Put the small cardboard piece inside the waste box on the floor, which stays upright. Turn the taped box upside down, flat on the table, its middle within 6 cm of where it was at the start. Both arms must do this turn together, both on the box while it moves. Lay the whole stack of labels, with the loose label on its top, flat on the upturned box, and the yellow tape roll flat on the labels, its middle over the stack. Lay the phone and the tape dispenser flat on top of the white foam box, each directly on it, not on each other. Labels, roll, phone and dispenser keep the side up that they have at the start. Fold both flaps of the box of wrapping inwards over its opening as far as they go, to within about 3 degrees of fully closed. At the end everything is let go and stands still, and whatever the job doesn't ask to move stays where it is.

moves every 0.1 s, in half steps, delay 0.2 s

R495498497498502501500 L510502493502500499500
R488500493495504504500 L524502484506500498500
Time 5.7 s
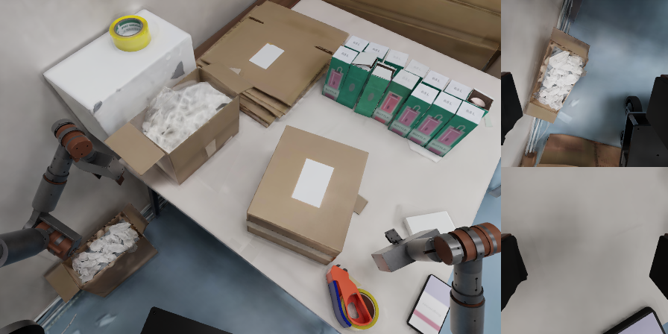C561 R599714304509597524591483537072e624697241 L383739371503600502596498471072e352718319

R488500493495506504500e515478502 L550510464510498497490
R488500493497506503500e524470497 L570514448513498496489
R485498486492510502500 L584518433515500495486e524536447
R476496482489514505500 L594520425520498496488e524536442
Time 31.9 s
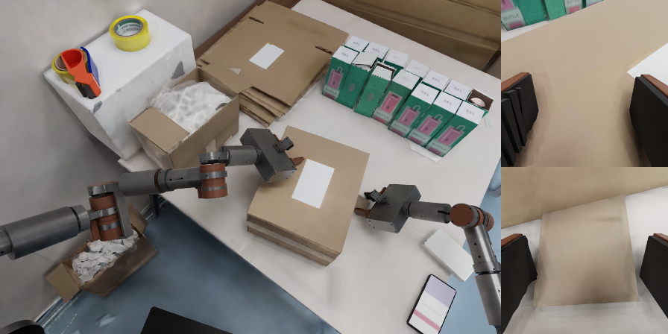C561 R591727343450576542564500577061e637676235 L534687365573556539547500412052e410678330

R557496466
R546472472 L498488501
R533452479 L498470501
R520454490 L500462500
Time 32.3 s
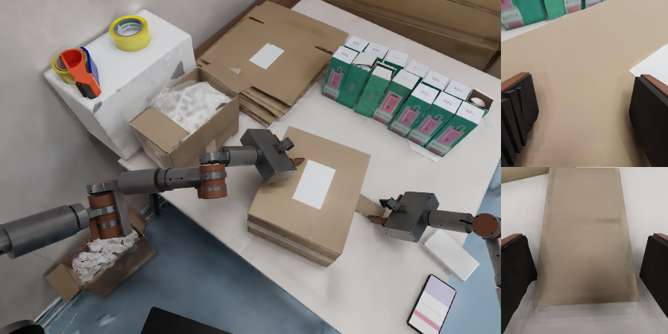C561 R603725336451577541565500576061e641672229 L534687365572557539547500412052e410676331

R511462497 L502460499
R506478498 L501478502
R502494501 L500494500
hold
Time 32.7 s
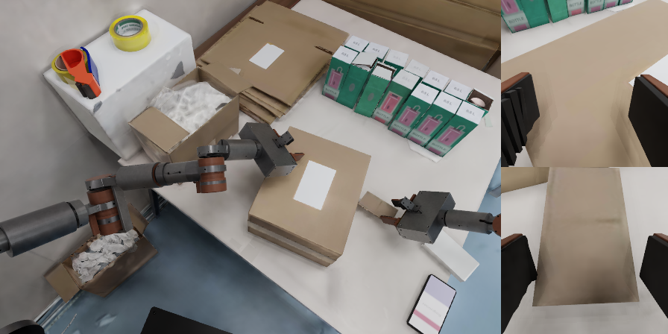C561 R606717334451576542565500576061e643668227 L533681366572557539548500412052e411673331

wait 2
R498484501 L496492495494498495500
R498468501502502499490 L493486492489498491500
R497434505502504499490 L488472483480494481500
R495406506500506500490 L482460474469490474500
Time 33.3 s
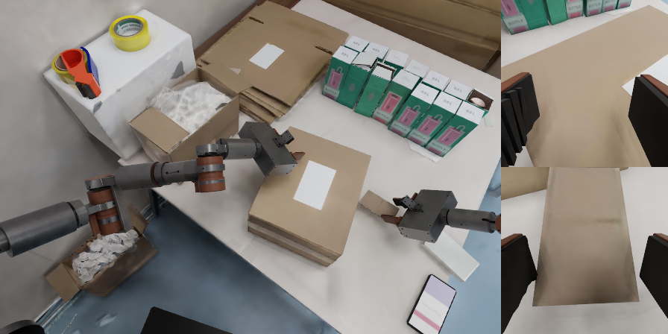C561 R605714334451576542565500576061e643666228 L533679365574556537548495412052e410675332

R495380510502508499490 L479456465463490467500e471534507
R493370511502508499490 L476456463460488464500e466540504
R475370508502508499490 L475466459457490463500
R456374505502508499490 L480476460455488463500
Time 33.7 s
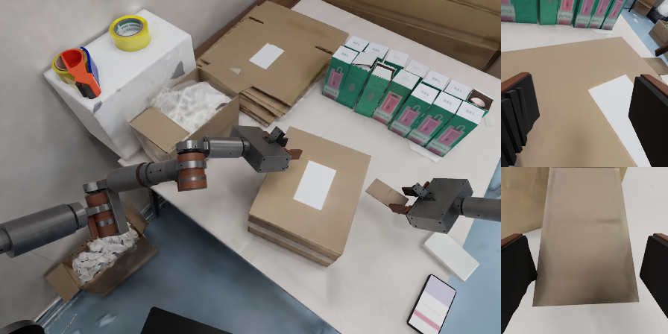C561 R604690335454577544570501572061e644659231 L528670358583547530550460423052e406683330

R422404498504506499490e487488539 L483484457455488461500
R395430490504506501490e485498540 L484492455455488461500e477572459
R378458483502506499490 L482496455455488461495e475568458
R373474482502504499490 L485500457455488463495
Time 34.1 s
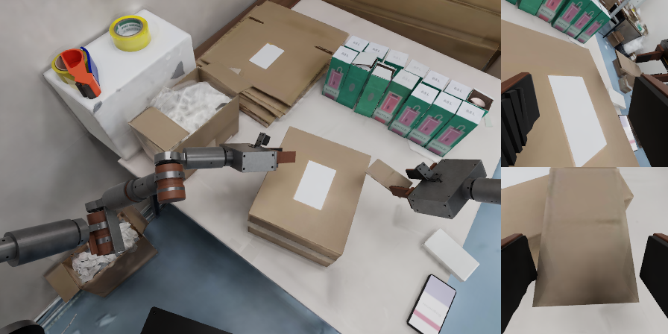C561 R588670334456576548574501567061e641655239 L525665348592529525538423449052e402698321

R373476482502504499490 L484498455455488463500
R371476481500504500490 L486496454455490463500e497564413
R382476483502502499490 L488498462461490468500e493548429
R391478485502502499490 L488504468467490474500
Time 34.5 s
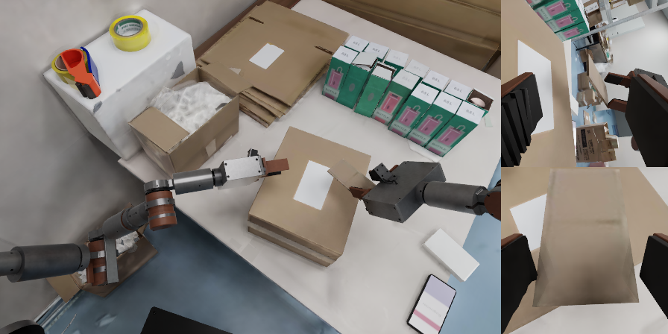C561 R565665331459576550577501563061e636655248 L521664340596512526519405476048e401712307

R424484490 L493502477476494482500
R455490495 L495502483484498488500e490514482
R479496498 L498500492494498493500e487506506
R494498500
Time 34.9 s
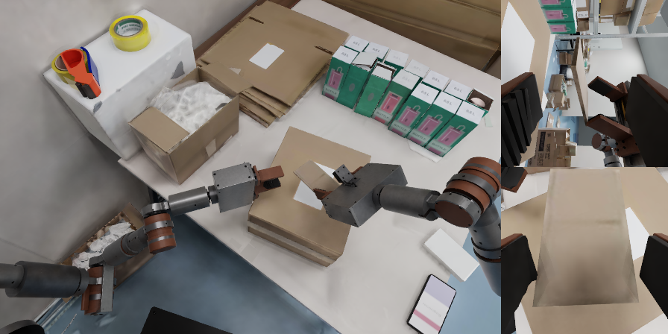C561 R545661328460576551579500562061e628653260 L519663334595500531500400501048e401719293

hold
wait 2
L514508504495500497500
L528514508492500494500
L546512515494500495500e509484522
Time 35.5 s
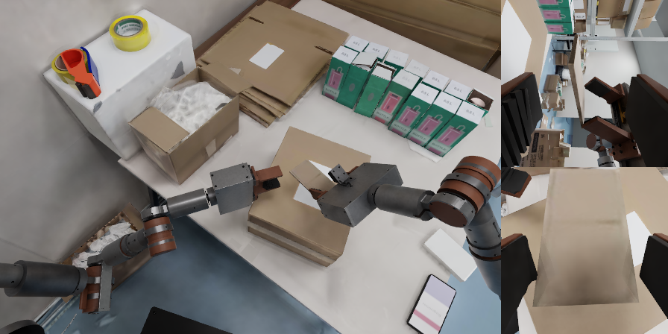C561 R543661328460576551578500562061e626653262 L520663334595499531499400501048e400719294

L563510521495500497500e518472538
L553504517
L539500513
L519498507500500500460e504486522
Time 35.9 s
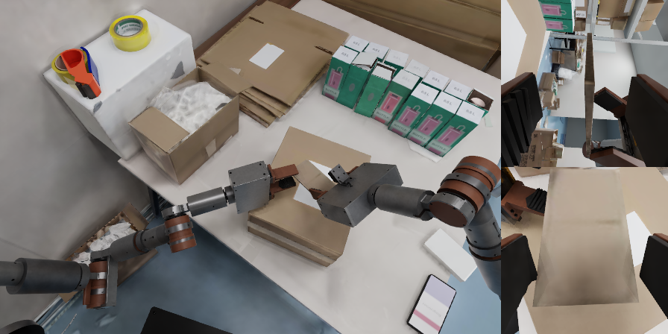C561 R543661328460576551578500562061e626653262 L531666337595499531497400505048e403717297

L502498501499500498460e493496519
L501500502502500499473
L500500500500500500490
hold
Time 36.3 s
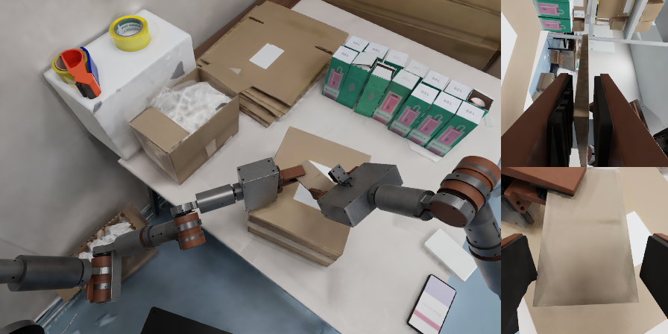C561 R544661328460576551578499563061e626653262 L534666338595498531496400506004e404714299

hold
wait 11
R500500500500502500514
R500500500500502500512
R500500500500498500507
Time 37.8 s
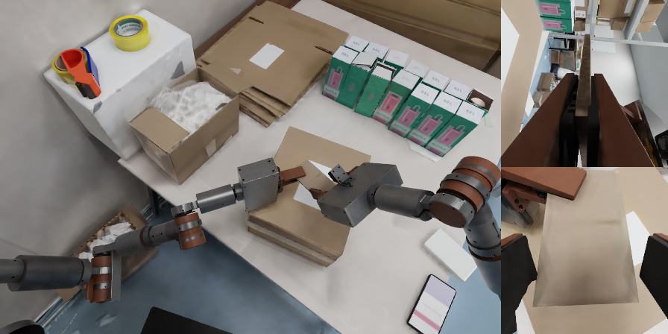C561 R544661328460576551578500562063e626653262 L534666338595498531496400506004e404714299

hold
hold
hold
R506488492
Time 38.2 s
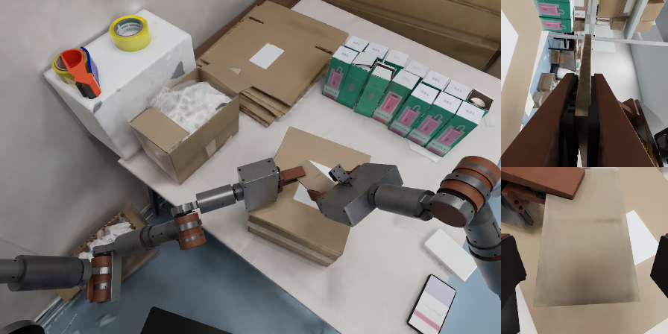C561 R544661328460576551579500562073e627652261 L534666338595498531496400505004e404714300

R512478484
R520462483499504504500 Le487492533
R525452486499510511500 Le482488543
R516470526494524529490 L485500498500496506496
R507492565490536543490 L469502495497494509496
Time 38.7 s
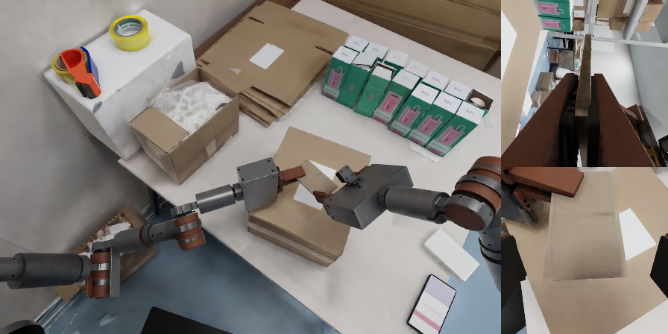C561 R547656325459576551580503560073e628651260 L534665338595497531495400506004e403714302

R503502579486540550488 L433502491489486520496e480492537
R502506581485542553490 L402504486484476530496e486482544
R502506583487542552489 L384498483485472532497
R502506583487542552491 L371498482483470534496
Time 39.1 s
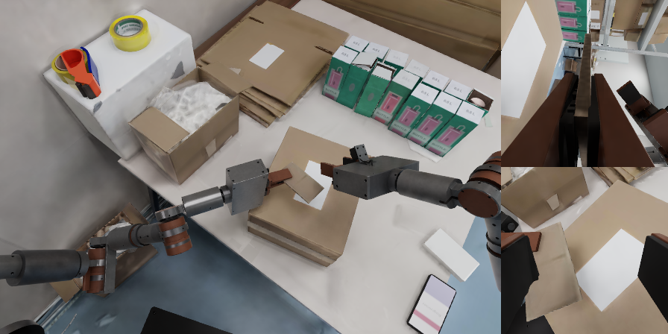C561 R548652340450563559586540531056e629656259 L520667337590517541512402514004e403712305

R502504583485542553488 L371506481481470535496
R502504583487542552490 L373516480479470535496e538446528
R502504583487542552488e459554523 L384538476477472534496e525456528
R502506583485542553490e450554530 L392554476478472532496
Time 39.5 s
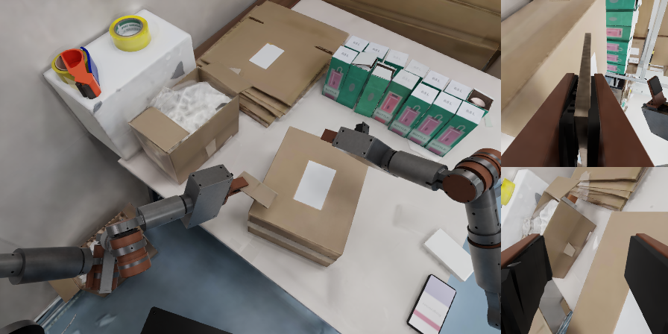C561 R549652357448550570571571502042e625665261 L495671332572545552534411530004e408708306

R485508594487542552487 L411580475477476528496
R468512602486542550489 L427598474478480523496
R443520601488534535488 L439608472477482522496
R419526598487526521490 L446614473479484519497e456550480
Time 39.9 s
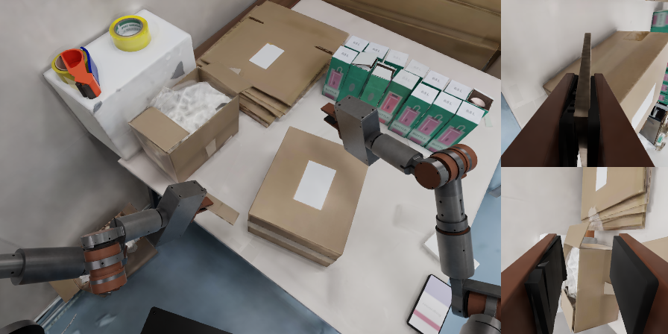C561 R548653380458537583527592473023e610674270 L472689324548573548551432553004e410707303

R403526588488516510491 L445618477479484519496e444554479
R398526579490510501493 L444616481480484518496
R406524568491508498500e380478547 L440616489484484515496
R408522561493504498500e384476537 L436618496486486515496
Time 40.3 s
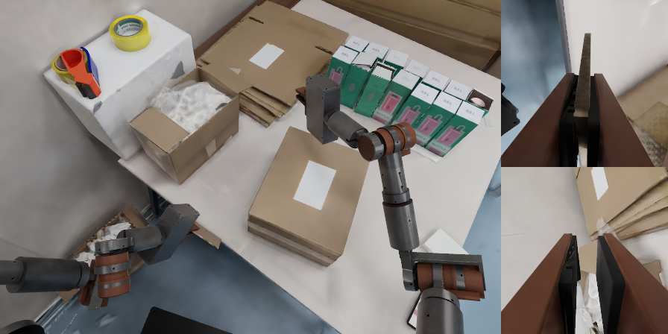C561 R532659398467540585514592462009e590674281 L462711316535586537556449565004e402717296

R438518544495504497493 L430618504488488514496
R464510526496502499493 L427616516489488514496
R483500512 L424614525493490511496
R494500502 L419612531497490509496e386534474
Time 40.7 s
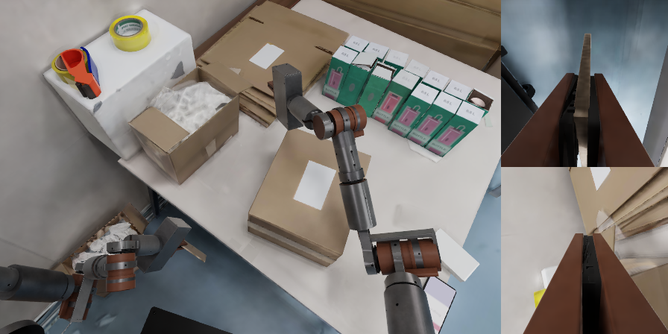C561 R516664410471545584514589457000e570670288 L448740314522594525559467574004e382729288

L413606537498492509496e386526470
L409602536498492509497
L398594537499494511496
L393584541501496510496
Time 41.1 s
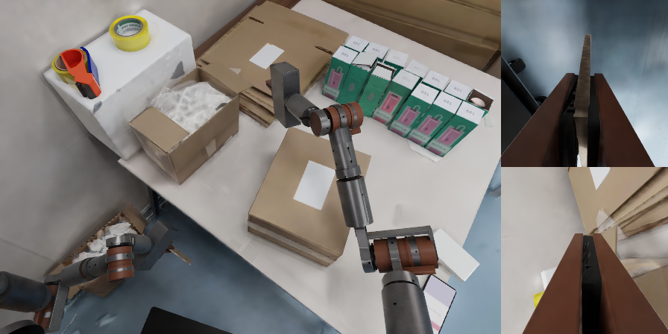C561 R515664411471545584514589457000e568668289 L432763318517597519560474576004e359735283

L386574543502496512496
L377566543502496512496e397484489
L375558544503496511496e399480484
L373554543504496513496
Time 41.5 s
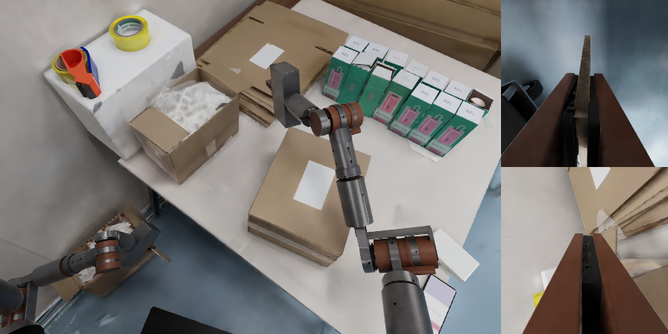C561 R515664411471545584514589457000e568668289 L409780324512598516564480574004e335734280

L371552543504498513496
L373550545506500513496
L373550545506500513496
L371550543504498513496e428460497
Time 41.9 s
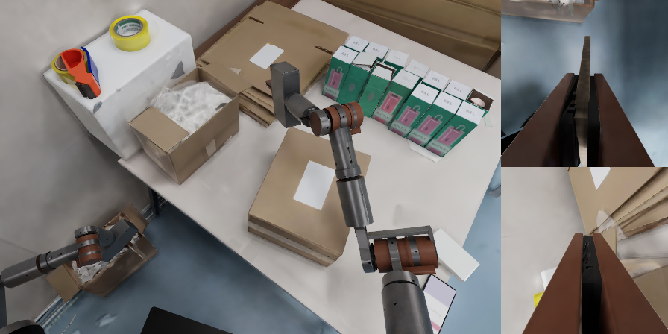C561 R515664411471545584514589457000e568668289 L387791329506599516567485573004e318729277

L372550545504498513496e439462498
L372550545504498513496
L381544542504500513496
L393540541503500511496
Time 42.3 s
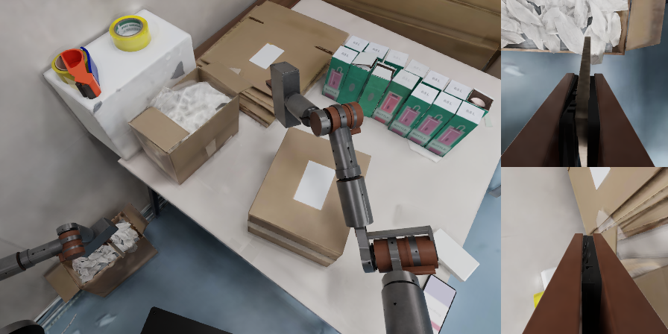C561 R515664411471545584514589457000e568668289 L357805336498599515570491571004e302720275

L426526533502498508496
L454512527504498507496e492492507
L476502524506498505496e499498502
L491494519505496503496
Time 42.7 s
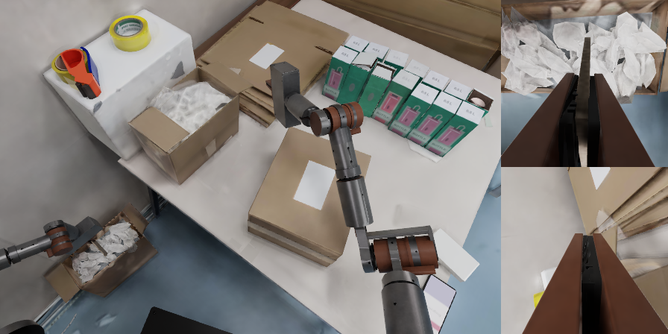C561 R515664411471545584514589457000e568668289 L341812339493599515572495569004e295715275

L495492518505496503496
L497494518504496501496
L497494518
L496494520505496503496
L498496513
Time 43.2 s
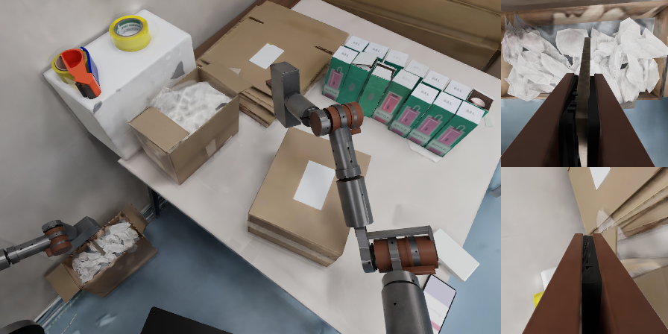C561 R515664411471545584514589457000e568668289 L340812339493599515571495570004e295715275

L500498506
hold
hold
hold
